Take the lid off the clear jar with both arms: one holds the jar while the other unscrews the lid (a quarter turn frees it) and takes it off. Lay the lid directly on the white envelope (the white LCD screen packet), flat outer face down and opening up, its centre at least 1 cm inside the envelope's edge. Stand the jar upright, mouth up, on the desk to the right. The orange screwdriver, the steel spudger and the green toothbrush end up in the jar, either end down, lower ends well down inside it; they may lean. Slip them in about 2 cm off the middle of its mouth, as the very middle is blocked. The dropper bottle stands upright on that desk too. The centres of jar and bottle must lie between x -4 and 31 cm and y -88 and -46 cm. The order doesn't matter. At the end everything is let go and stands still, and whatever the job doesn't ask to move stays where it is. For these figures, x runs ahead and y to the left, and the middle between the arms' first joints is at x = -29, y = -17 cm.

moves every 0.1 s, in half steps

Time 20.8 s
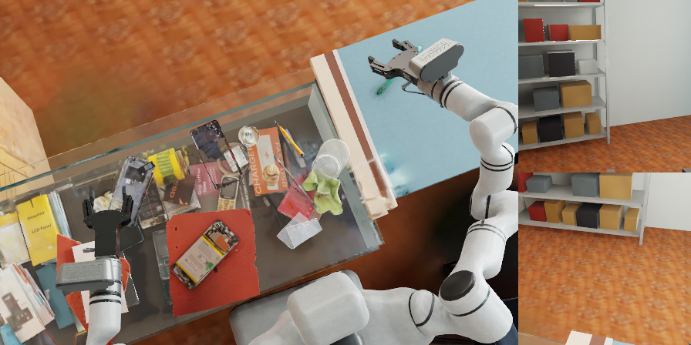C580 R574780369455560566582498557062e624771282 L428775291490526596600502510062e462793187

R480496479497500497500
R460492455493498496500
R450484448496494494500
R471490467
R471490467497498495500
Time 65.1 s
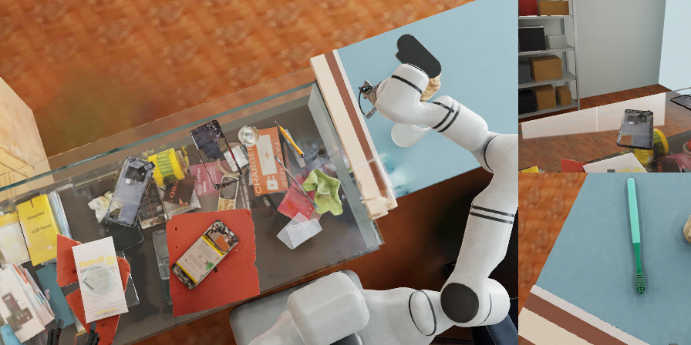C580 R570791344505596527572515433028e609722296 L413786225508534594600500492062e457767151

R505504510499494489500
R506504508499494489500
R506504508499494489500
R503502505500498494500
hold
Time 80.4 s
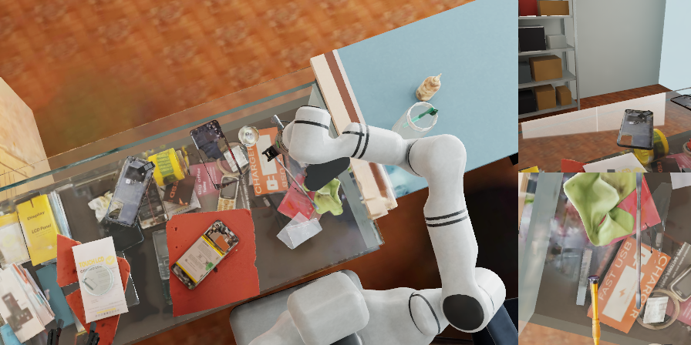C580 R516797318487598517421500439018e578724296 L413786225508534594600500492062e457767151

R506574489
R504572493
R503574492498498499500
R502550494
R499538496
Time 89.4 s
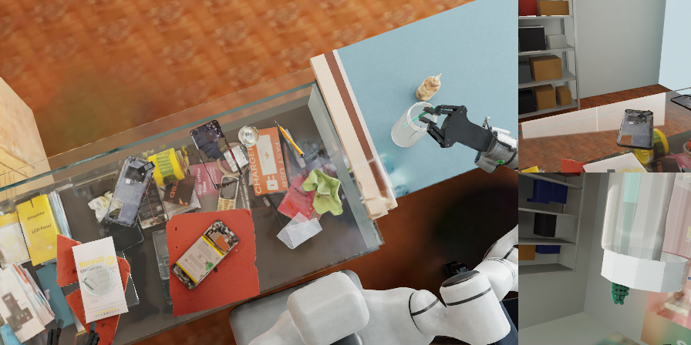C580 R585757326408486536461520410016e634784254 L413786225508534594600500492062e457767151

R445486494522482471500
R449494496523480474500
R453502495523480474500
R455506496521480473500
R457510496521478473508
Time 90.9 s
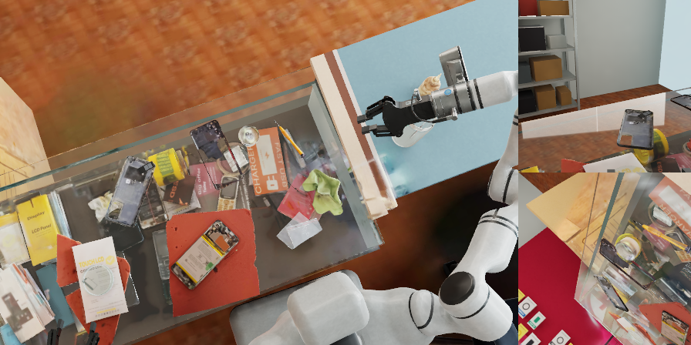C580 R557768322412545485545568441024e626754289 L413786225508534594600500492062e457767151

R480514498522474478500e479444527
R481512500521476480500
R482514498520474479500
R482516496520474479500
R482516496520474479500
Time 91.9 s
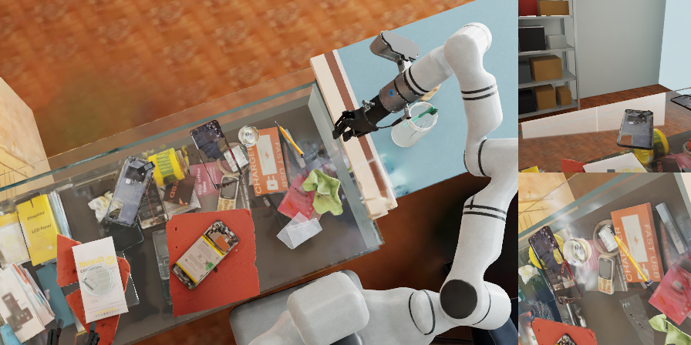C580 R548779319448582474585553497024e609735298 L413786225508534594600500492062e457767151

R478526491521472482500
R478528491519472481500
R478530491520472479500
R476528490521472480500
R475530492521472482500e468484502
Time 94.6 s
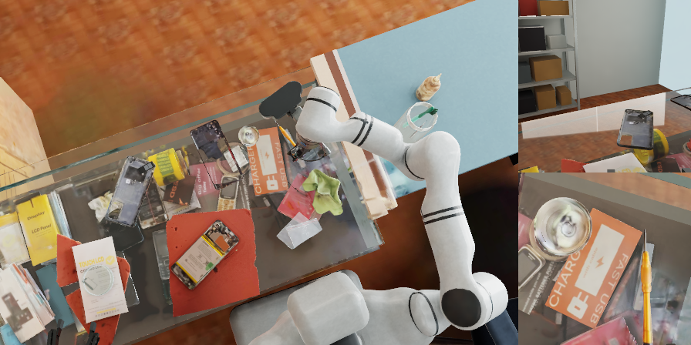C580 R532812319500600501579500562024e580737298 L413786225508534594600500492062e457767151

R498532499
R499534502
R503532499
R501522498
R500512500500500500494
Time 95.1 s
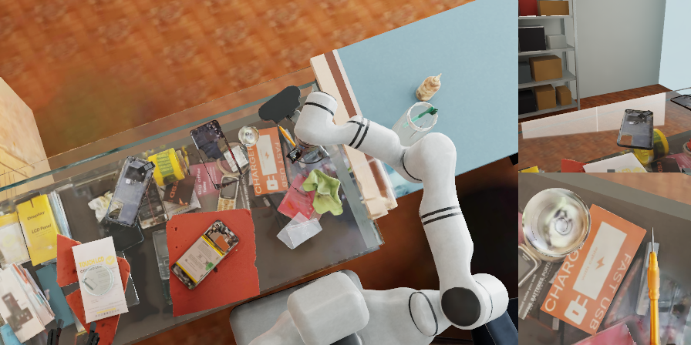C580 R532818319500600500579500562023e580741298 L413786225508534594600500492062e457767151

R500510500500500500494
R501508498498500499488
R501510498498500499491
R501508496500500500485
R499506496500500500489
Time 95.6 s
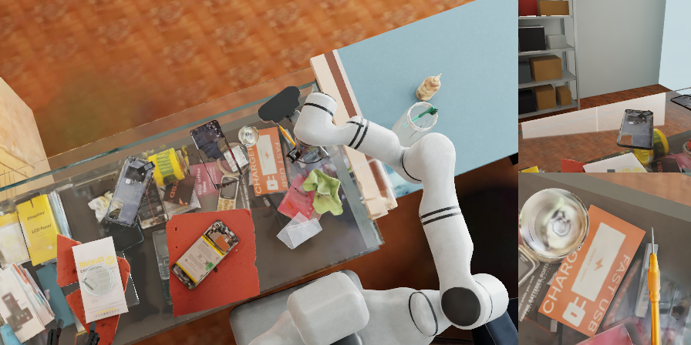C580 R532819320500600501579499562010e580741298 L413786225508534594600500492062e457767151

R499506496498500499490
R499506496498500499491
R499506496498500499491
R499480496
R499456496
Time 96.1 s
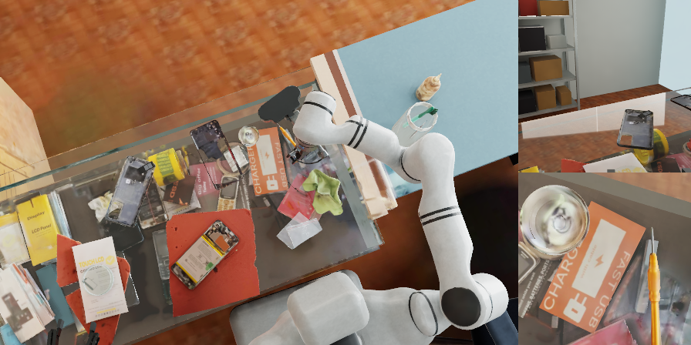C580 R532817319501600500579500562010e579740297 L413786225508534594600500492062e457767151

R497438501
R499436504
R499460502
R499486502
hold
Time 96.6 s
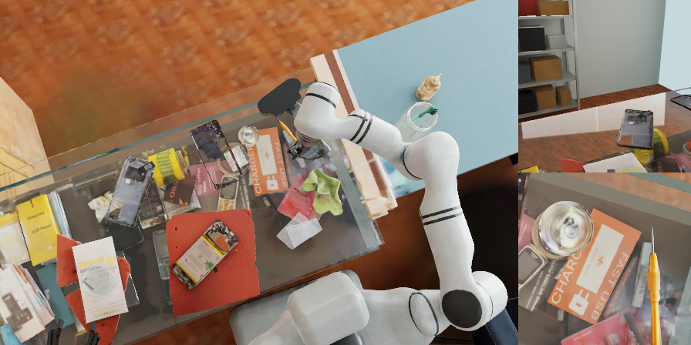C580 R532807319500600500579500562010e579734298 L413786225508534594600500492062e457767151

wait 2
R507484498493512508491
R514472496485524518491
R523466501483528520491
R525466502482528517491
R523466501481530519491
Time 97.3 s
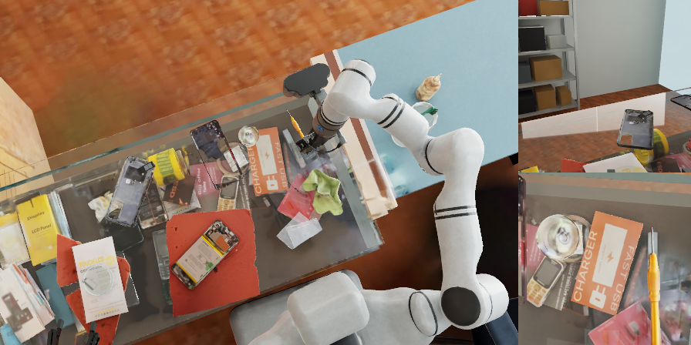C580 R535800318484598488588520543010e589734299 L413786225508534594600500492062e457767151

R522466503481530519491
R522466503481528519491
R520464502481528519491
R523466506480530516491
R523466506480530516491
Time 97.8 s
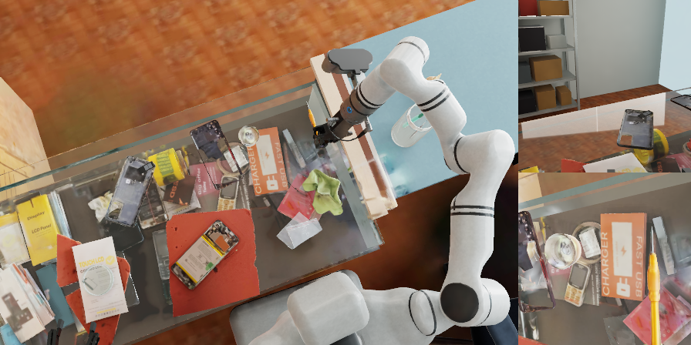C580 R539790318463590478590541515010e601734299 L413786225508534594600500492062e457767151

R521466507479528518491
R521466507479528518491
R523468508479528518491
R522468509479528518491
R522468509480528516491
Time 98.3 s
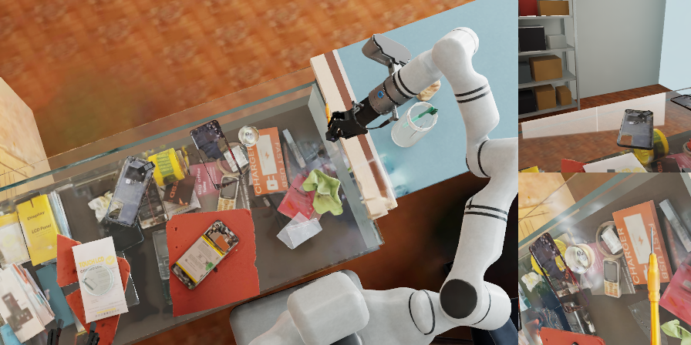C580 R544781320442577474582555484010e612736297 L413786225508534594600500492062e457767151

R522466509480528516491
R522466509477528518491
R523466512479528518491
R523464512479526518491
R524464510479526518491
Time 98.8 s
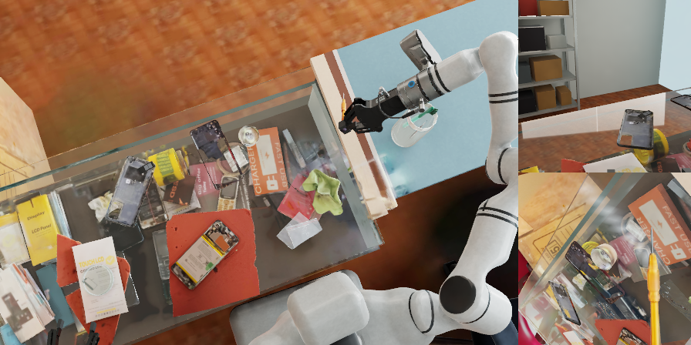C580 R549771322424561476564562454010e621738294 L413786225508534594600500492062e457767151

R522464509477528518491
R523464512479526518491
R526462511479526518491
R524460510479526518491
R527458509479526518491
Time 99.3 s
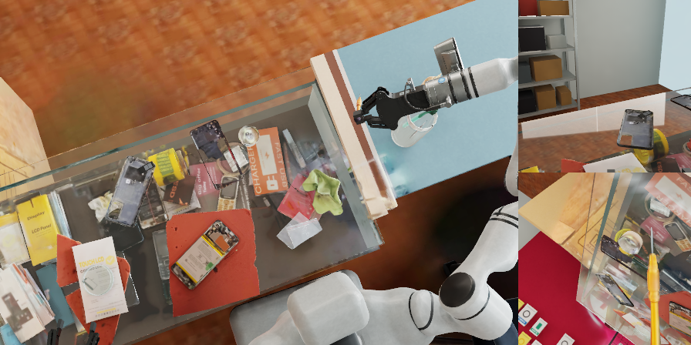C580 R554760325411543486540559430010e631743288 L413786225508534594600500492062e457767151

R527458509479526518491
R529458508479526518491
R529458508479526518491
R532460506479526520491
R532460504479524520491
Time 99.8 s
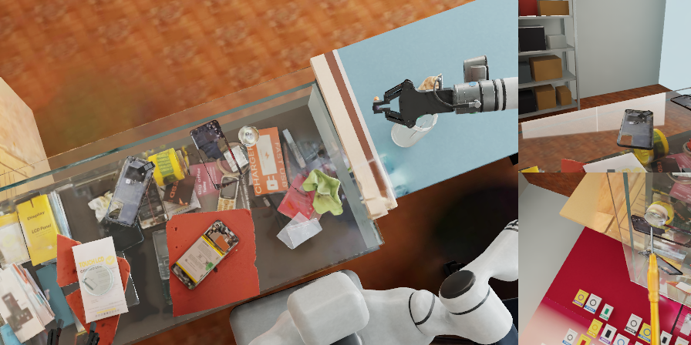C580 R561748326403524501511548413010e642748278 L413786225508534594600500492062e457767151

R534462505479524518491
R534462505479526518491
R537468502477526520491
R542474501477524520491
R546482502477524520491
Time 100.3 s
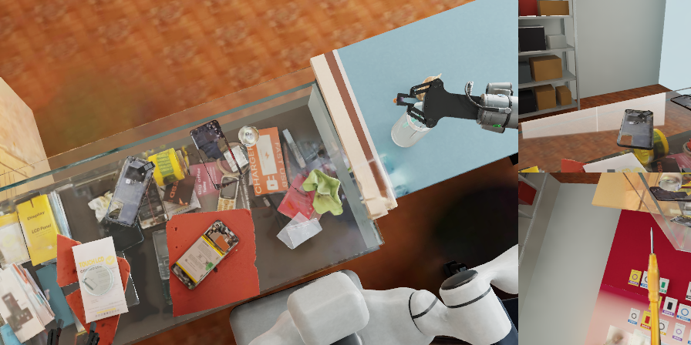C580 R570739327402509519484528405010e650753264 L413786225508534594600500492062e457767151

R549486504477526518491
R554498503475526517491
R556506504477524518491e509532442
R535508501486514510491e501526466
R525516502489510507491
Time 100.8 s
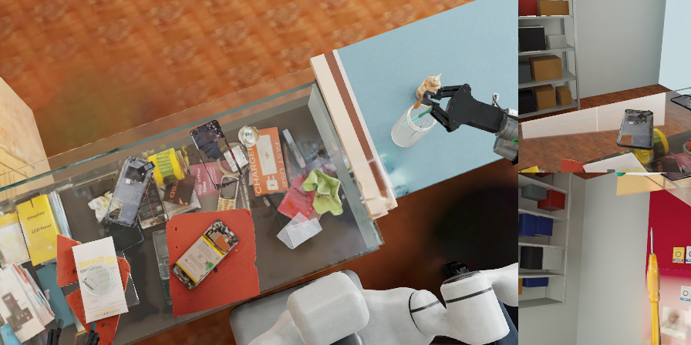C580 R581738328406502535465510407010e653758252 L413786225508534594600500492062e457767151

R525518500489510507491
R527520502489510507491
R518512502494506504491
R510512501497504503491
R506512500
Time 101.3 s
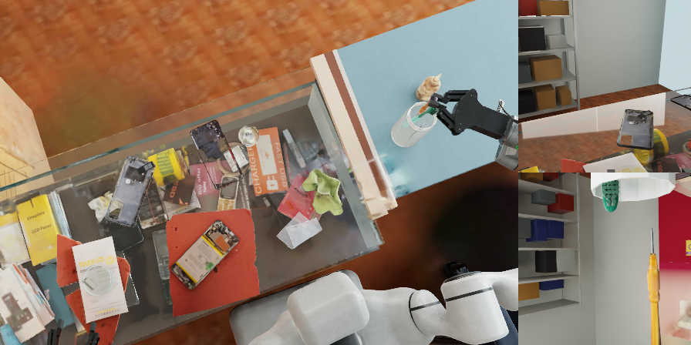C580 R585742328409500541459502409010e653761247 L413786225508534594600500492062e457767151

R506514500
R506516500497502501491
R506518502
R504516501
R504510499497502501491
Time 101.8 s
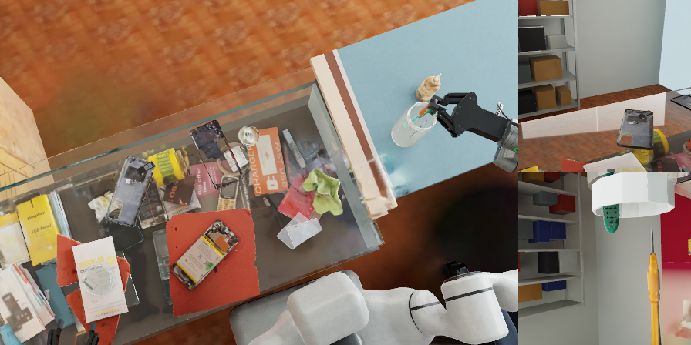C580 R586745328409500541459501409010e653763246 L413786225508534594600500492062e457767151

R503504499
hold
hold
hold
R502514501
R504524499
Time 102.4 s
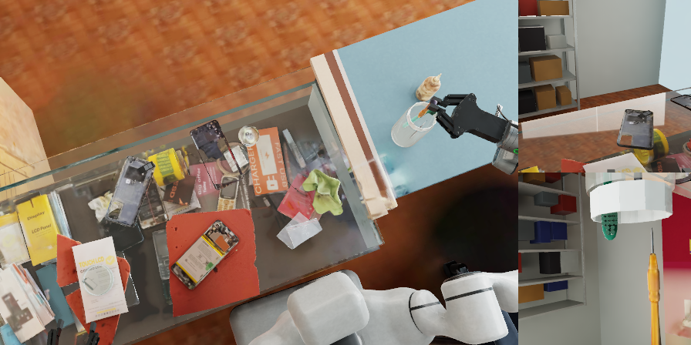C580 R587747328409500542458500409010e652764245 L413786225508534594600500492062e457767151

R503536499
R503542499
R501558498
R500562500
R500546500
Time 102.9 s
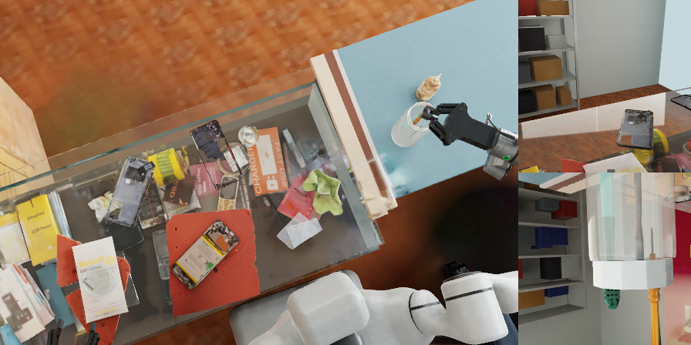C580 R587760328409500542458500409010e649770243 L413786225508534594600500492062e457767151

R500534500
R500532500
R498532499e484522505
R497522501e485518506
R497516501
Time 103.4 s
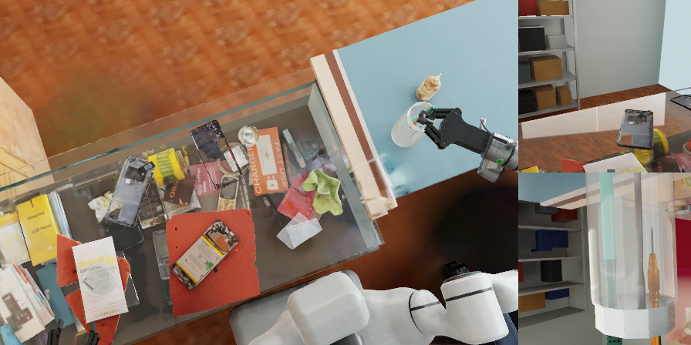C580 R587767328409500542458500409010e647774244 L413786225508534594600500492062e457767151

R498514499
R498514499
R498514499
R498514499
R498518499
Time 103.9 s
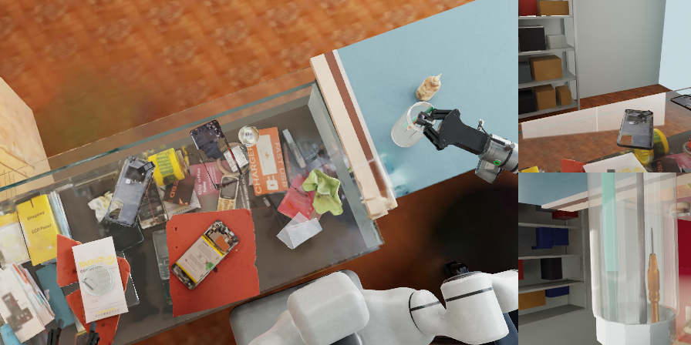C580 R587769328409499542458501409010e646775244 L413786225508534594600500492062e457767151

R498516499498500499515
R498516499497500497515
R498516499497498497511
hold
hold
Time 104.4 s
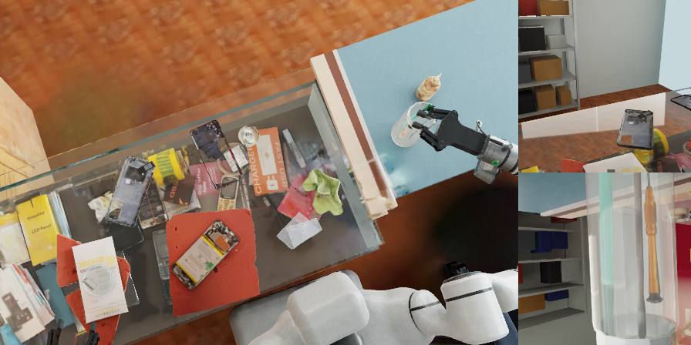C580 R587772328409500542458499409023e646775244 L413786225508534594600500492062e457767151

hold
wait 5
R510478495
R520458490
R530452485501502498539
R536456480501502498539
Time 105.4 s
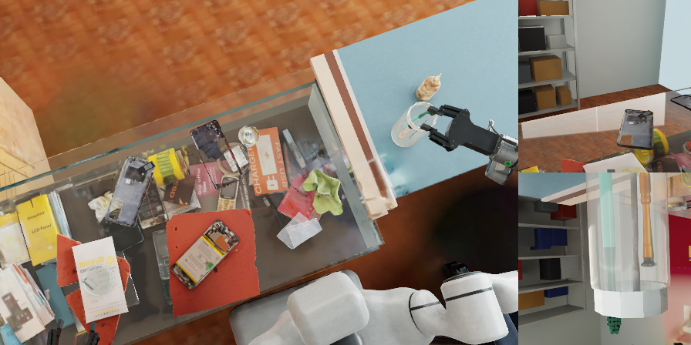C580 R591763326409500542458500409045e648771243 L413786225508534594600500492062e457767151

R541458478500500500526
R544460477498500499507
R546462475
R546460475
R528478486
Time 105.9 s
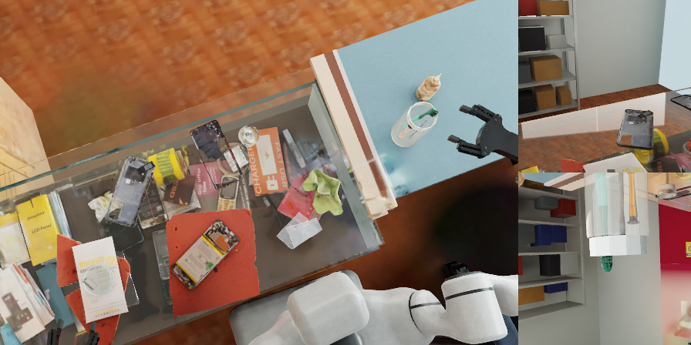C580 R602753320409500542458500409061e653764241 L413786225508534594600500492062e457767151

R509496497e499502502
Re495508503
hold
hold
hold
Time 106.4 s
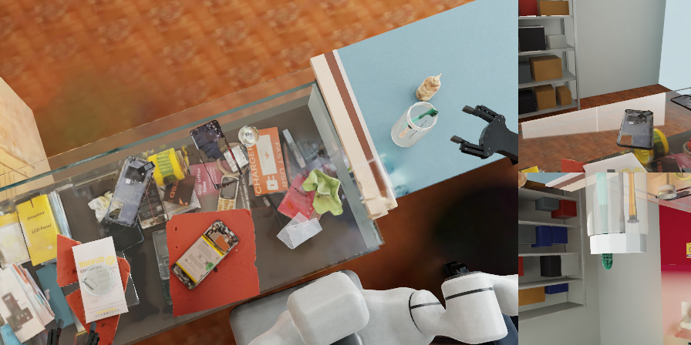C580 R602753319409500542458500409061e653764241 L413786225508534594600500492062e457767151

hold
hold
hold
hold
hold
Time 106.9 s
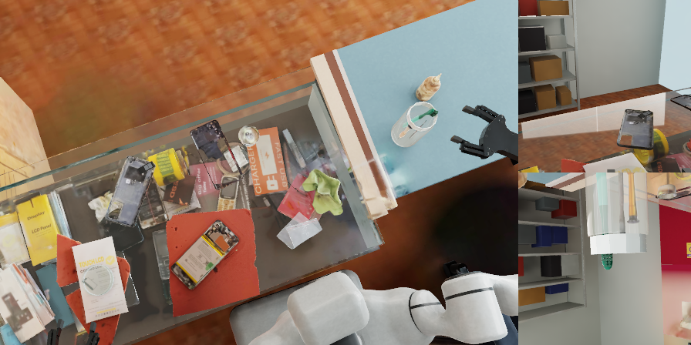C580 R602753319409500542458500409061e653764241 L413786225508534594600500492062e457767151

hold
hold
hold
hold
hold
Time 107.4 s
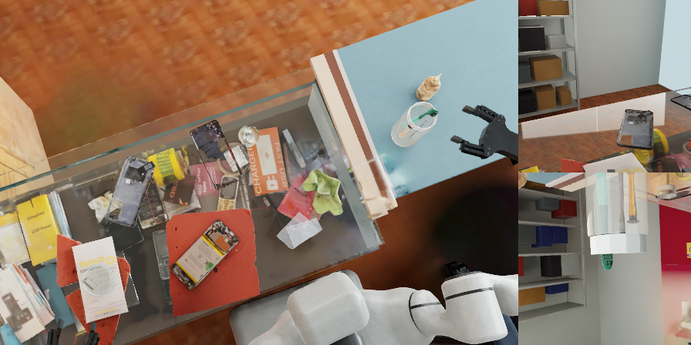C580 R602753319409500542458500409061e653764241 L413786225508534594600500492062e457767151

done
